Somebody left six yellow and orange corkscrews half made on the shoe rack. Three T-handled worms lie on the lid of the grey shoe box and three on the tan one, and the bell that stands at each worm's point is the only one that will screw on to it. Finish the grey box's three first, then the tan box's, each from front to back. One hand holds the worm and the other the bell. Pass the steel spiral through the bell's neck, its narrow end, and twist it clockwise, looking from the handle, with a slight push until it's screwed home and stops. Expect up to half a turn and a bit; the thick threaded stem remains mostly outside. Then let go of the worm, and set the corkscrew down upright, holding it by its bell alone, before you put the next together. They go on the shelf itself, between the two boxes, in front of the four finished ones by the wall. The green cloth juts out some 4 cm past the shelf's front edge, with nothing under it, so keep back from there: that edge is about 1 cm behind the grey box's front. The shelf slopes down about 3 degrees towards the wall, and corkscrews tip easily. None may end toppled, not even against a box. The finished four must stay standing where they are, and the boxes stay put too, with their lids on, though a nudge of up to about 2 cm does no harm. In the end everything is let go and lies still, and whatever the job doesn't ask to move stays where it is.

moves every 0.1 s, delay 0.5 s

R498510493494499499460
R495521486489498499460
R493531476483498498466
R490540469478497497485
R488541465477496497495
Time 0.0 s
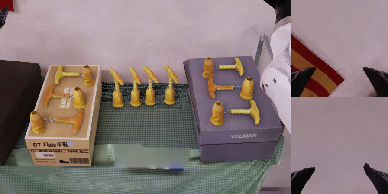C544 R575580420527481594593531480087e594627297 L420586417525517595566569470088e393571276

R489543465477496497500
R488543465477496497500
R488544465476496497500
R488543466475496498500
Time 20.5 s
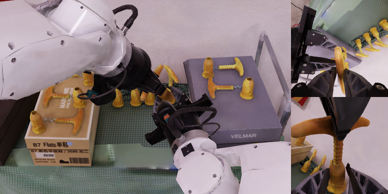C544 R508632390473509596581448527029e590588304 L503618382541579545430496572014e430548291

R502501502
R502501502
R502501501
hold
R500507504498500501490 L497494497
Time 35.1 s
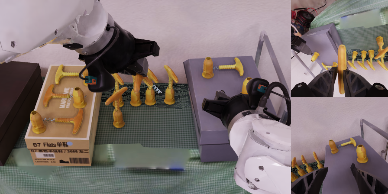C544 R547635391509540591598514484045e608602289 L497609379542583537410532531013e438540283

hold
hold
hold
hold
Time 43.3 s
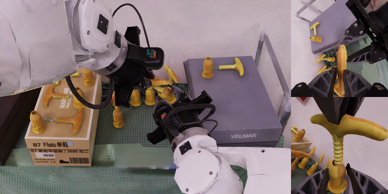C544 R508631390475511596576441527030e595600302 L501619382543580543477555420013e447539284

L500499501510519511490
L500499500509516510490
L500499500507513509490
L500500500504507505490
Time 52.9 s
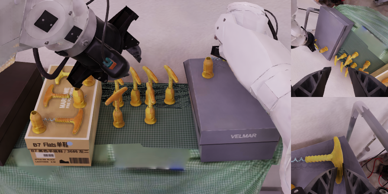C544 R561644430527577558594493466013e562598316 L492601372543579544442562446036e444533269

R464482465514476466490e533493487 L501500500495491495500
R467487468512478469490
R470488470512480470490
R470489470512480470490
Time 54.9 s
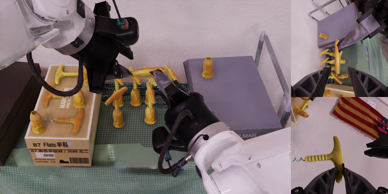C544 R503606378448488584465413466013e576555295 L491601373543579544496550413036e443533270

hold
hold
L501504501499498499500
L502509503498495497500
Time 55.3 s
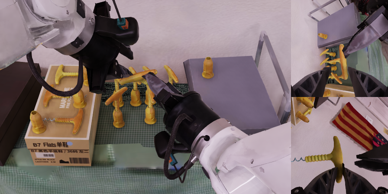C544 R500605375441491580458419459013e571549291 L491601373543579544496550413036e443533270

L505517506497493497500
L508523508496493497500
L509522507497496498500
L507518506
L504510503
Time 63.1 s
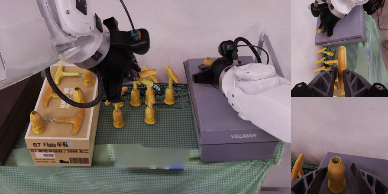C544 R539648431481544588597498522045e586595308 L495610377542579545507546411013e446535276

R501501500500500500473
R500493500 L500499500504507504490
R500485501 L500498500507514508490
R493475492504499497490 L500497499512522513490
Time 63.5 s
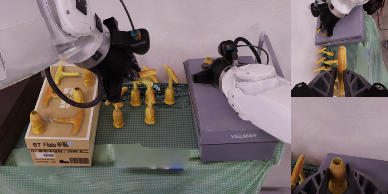C544 R539648431480543588597498523027e586595308 L495610377542579545507546411013e446535276

R487470482508497494490 L500495500516529517490
R477478465512494491490 L500494499518532519490
R474487455516493488490 L500494499519533520490
R468496448516491487490 L500495498517532519490
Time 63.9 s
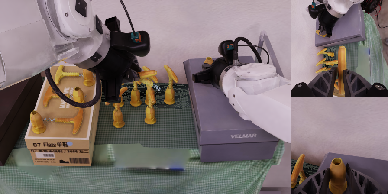C544 R539646431481544588597497523027e587594307 L495610377542579544495551414013e446535275

R468497447516491487490 L500496499516531519490
R469497449516492487490e508504495 L500496500513524514490
R469497452515492488490e504506498 L500496500510517510490e493500499
R468497461510494492490 L500497500505509505490
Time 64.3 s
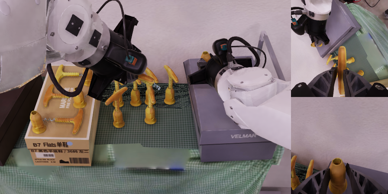C544 R532636419481530593594479526027e592590303 L495608376542579546444562445013e448534274

R467495469507495494490 L503498499
R470492480504497497490
R477493489
R486493496
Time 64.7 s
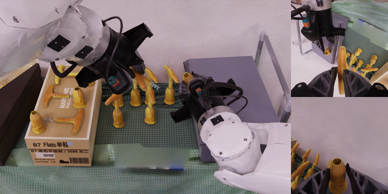C544 R520634399475511596584454527027e595589301 L494607376541579546417553483013e449534272

R493496498
R498498500
R498498500
R498498500
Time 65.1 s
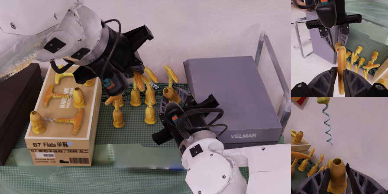C544 R509632391473508596581448527027e592589303 L495607376541579546416553485013e448534272

R498498500
R498498500
hold
hold
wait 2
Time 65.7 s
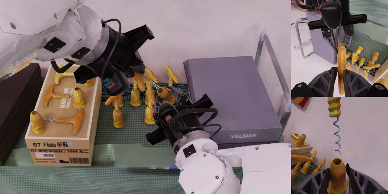C544 R508632390472507596581448527027e591589304 L495607376542579546416553485013e448534273

L501502500
L502504501
L502507502
L503508502
L503507502
L502506501
L502505501
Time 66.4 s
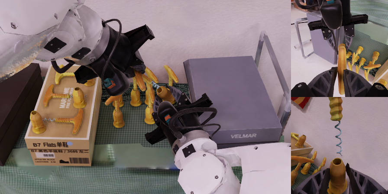C544 R508631390472507596581448528027e591589304 L495607376542578546417553485013e448534273

L502505501
L502504500
L501503500
L501502500
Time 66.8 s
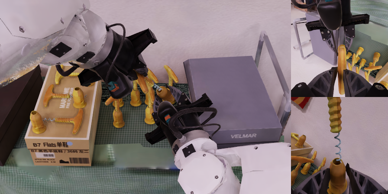C544 R508631390472507596581448528027e591589304 L497609377542578546417553485013e449534274

hold
hold
hold
L502505503499500499490
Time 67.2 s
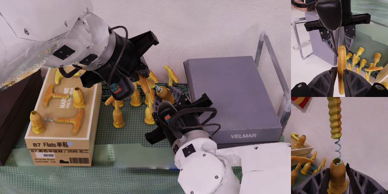C544 R508631390472507596581448528027e591589304 L497610377542578546417553485013e449535275

L503508506
L506511507500499501490
L508513507502498503490
L508512504502498504490
L506509502501498504490
L503507502
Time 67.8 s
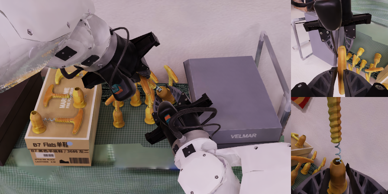C544 R508631390472507596581448528027e591589304 L498612378542579545417553485013e450535276

L503506503
L502504503502504503490
L502503502505509506490
L502503502506512507490
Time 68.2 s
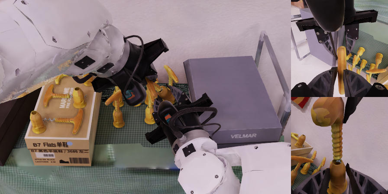C544 R508631390472507596581448527027e591589304 L501616381538579548415550484013e454536279

L501503501506513508490
L501502501506514508490
L501501501506514508490
L500501501505513508490
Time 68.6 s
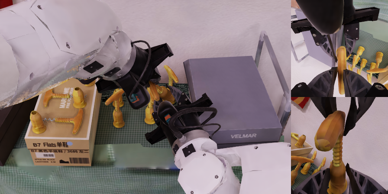C544 R508631390472507596581448527027e591589304 L502618381537579549412546491013e455537280

L500500500505513508490
L500500501506514508490
L500501501506514507490
L500500500507516508490
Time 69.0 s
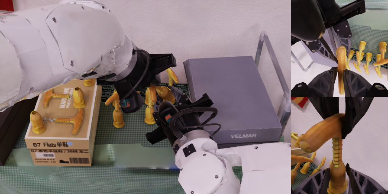C544 R508632390472507596581448527027e591589304 L503619382537579549407535515013e456537280

L500500500508519510490
L500499500509520510490
L500499500509520510490
L500500500509520510490
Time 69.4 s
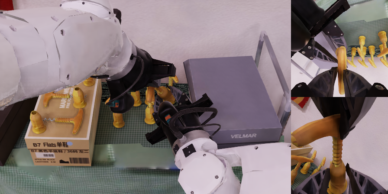C544 R508632390472507596581448527027e591589304 L503618382538579548409523534013e455537281

L500500500509520509490
L500500500509520510490
L500500500509520510490
L500500500509519511490e499501502
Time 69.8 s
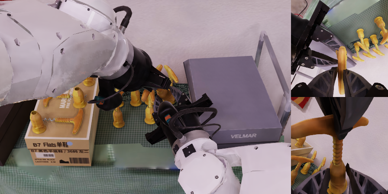C544 R508631390472507596581448527027e591589304 L503618381540579547423501564013e453538281

L500501500510519511490
L501501500509516509490
L500501499507513508490
L500501499504507505490
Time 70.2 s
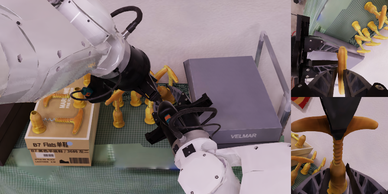C544 R508631390472507596581448527027e591589304 L503618381542579545444483581013e453538282

hold
hold
hold
L499501500500501500523
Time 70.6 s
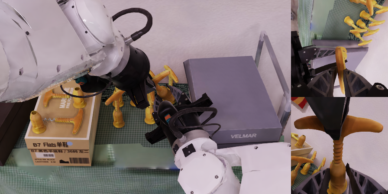C544 R508631390472507596581448527028e591589304 L503618381542579545473463589014e453538282

L499501500500501500523
L499500500499500500517
R502501501
R502501501 L499499502
hold
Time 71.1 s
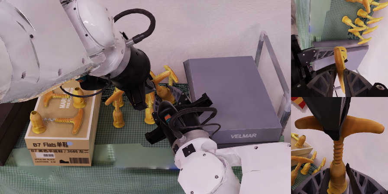C544 R507631390472507596581448528028e590589304 L503618381542579545475462589018e454538282

hold
R503507504499503502490 L497492496
R505514508497506504490 L493486492
R504524514493516510490 L487475487500498499500
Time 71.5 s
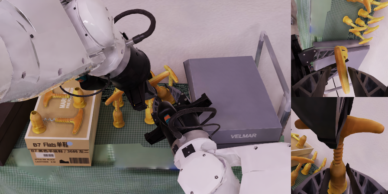C544 R507631390471507596581448528028e590589305 L503618381542579545475463589035e453538281

R504530519490527516490 L483468483499496498500
R498535518488529519490 L482473488494482491500
R498534519487530520490 L483483494488468485500
R501535520487531520490 L484493496485465483500
R501536521488531520490 L486495498485465482500
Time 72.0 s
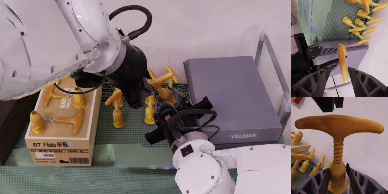C544 R510636393480509598586453522028e587592306 L501615379542579544475463589035e452536279

R503541521491525515490 L486498499484464482500
R505542520493518511490 L486498499485464483500
R506539514496509506490 L486498500486464483500
R505531510499503502490 L486498500487464483500
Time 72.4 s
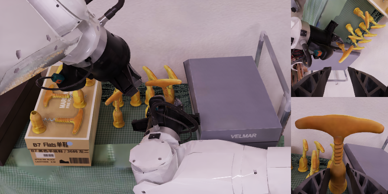C544 R513652402524530592597483481028e567607314 L493606375538579548436485576035e449533270

R503521505 L485499500487463483500
R502512501 L485499499488463484500
R499506500 L485499500488464484500
R499505500 L485499500488465484500e505500499
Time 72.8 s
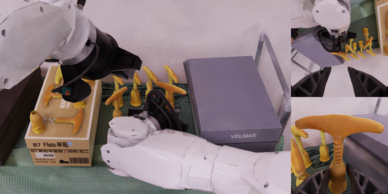C544 R515668410541544580590496456028e552616315 L487605375534580549407522529035e452532268

R499502500 L488499501491473488500e493499500
L495499499494481490500
L499499500497491495500
hold
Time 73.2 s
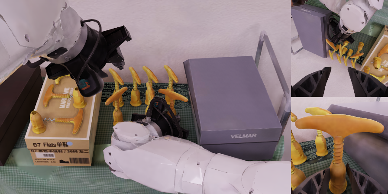C544 R516674411541545579590496456028e549620314 L482604375529581550414545478035e460532265

L502499500
hold
hold
R500501500500500500514
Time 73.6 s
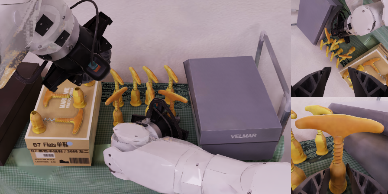C544 R515675411541544579590496456028e548620314 L477604375524583550436552443035e461532265

R500501500500500500513
R500501500500500500510
hold
hold
hold
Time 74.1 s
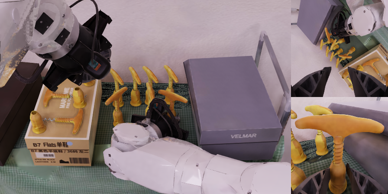C544 R515675411541544580590496456028e548620314 L477604375524583550437552443035e461532265

R496495493 L488497503500500499500
R492491486 L477495506500500497500
R486485476 L471495508498488489500
R484480468 L474497505496476483500
R481468468 L480499502494471482500
R482459471501499501500 L487501499493470481500
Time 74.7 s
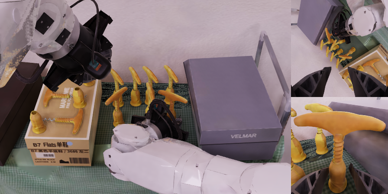C544 R515675410542544579589496455039e549620314 L477604375525583549436553444035e460532266

R485444479503498501500 L491501498493469481500
R488431486506497497500 L492502497493469481500
R493436486498490491500e501432489 L493502497493470482500e490499493
R497439488491481484500 L494502497493470482500e490499494
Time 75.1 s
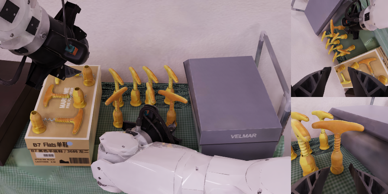C544 R509667397542545579589496455039e550611315 L467602377528581552468559426035e454532266

R510456496485476478500 L496502497494469481500
R515472500482472475500 L496504497493469481500
R517479499482470474500e528460479 L495508497493470481500
R517480498484469473500e526463477 L494511498493470482500
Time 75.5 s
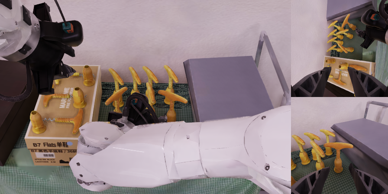C544 R503645389538545581592492461039e550586315 L463603377525579556522552417035e452531264

R516476496487468473500 L493524497493470482500
R513478492488466475500 L492534499494470482500
R511477490490465476500 L491552498495479488500e488505519
R510477489492464477500e525479473 L490562500497489494500e481509527
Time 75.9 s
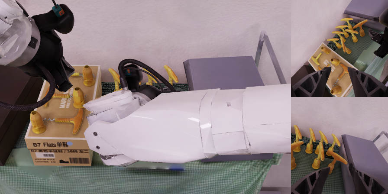C544 R506632387521557580588454509039e560569309 L462604376521578559570530436035e450531263

R510476488494461476500e511460459 L495567499497495495500
R515474486495454471500e506453450 L494565499498498498500
R521472483496448466500e509458448 L494553498e481515529
R527471480498444462500e513467451 L494542498498498500500e479514523
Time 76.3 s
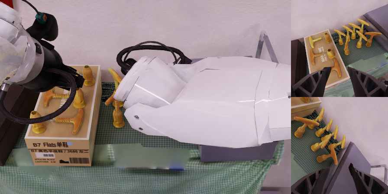C544 R510624384505566575548432556039e570558300 L458616377515577561595507469035e449532267

R532472480501444463500e520479458 L500521499
R532473483504449468500e523491469 L501509497
R524475488507454477500e525501480
R515476490508458483500 Le490502500
